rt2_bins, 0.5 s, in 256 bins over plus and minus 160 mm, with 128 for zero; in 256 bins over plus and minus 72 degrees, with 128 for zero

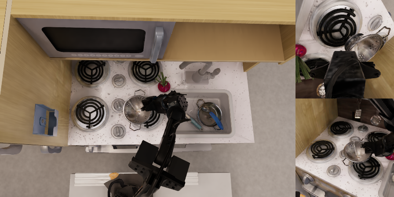R 309 -52 146, 15 55 -82, -58 72 38, 8. Camera 149 2 917, 22 -7 -97, -1 -100 7

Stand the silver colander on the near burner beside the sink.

0 130 116 108 128 128 128 255
